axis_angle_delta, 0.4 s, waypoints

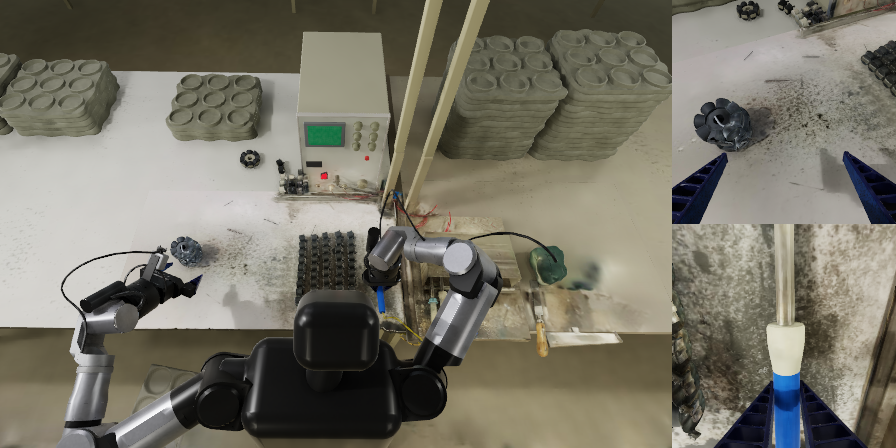R 345 -184 8, 0 0 -100, 4 -100 0, 23. L 337 425 179, 75 -29 -60, -37 -93 0, 103. Camera -109 -15 1203, 51 -1 -86, 0 -100 2

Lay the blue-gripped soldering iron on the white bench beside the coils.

right position: 0.1 0.3 -0.1; gripper: 0.0
